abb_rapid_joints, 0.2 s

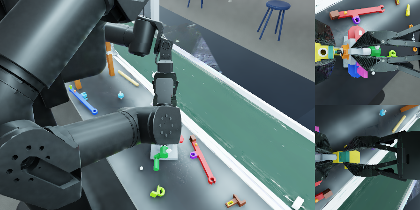R joints 56 -21 0 -130 16 14 37, 167 -145 129, 42 56 -72, 81 -59 1, 12. L joints -22 20 -68 -106 -35 29 -76, 197 -102 117, -29 -40 -87, -80 60 -1, 25. Camera -169 -601 717, 42 62 -66, 83 -56 0
T_ROB_R: MoveAbsJ [56.4,-21.0,-0.3,-130.4,16.4,13.8,37.1], vmax, fine, tool0;
T_ROB_R: g_MoveTo 12.1;
T_ROB_L: MoveAbsJ [-21.8,20.0,-67.7,-105.6,-35.3,28.8,-76.1], vmax, fine, tool0;
T_ROB_L: g_MoveTo 25.4;

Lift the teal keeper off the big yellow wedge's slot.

T_ROB_R: g_MoveTo 0.0;
T_ROB_L: MoveAbsJ [-21.8,19.5,-68.3,-106.0,-35.9,29.6,-76.1], vmax, fine, tool0;
T_ROB_L: g_MoveTo 0.0;
